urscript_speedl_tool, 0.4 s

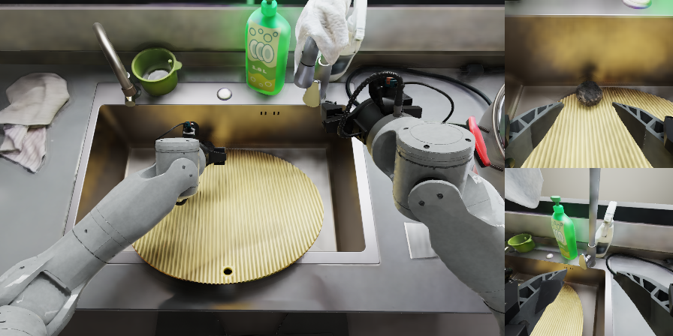R 175 529 369, -12 58 81, 99 -1 15, 79. L -133 804 412, 1 84 54, 100 0 -1, 79. Camera 922, 0 91 42, 100 0 0

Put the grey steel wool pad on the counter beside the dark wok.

speedl(in_tool([0.000, 0.000, 0.000, 0.00, 0.00, 0.00]), a=5) # right
rq_move(0) # right
speedl(in_tool([0.000, 0.001, 0.061, 0.01, -0.02, -0.01]), a=5) # left
rq_move(0) # left
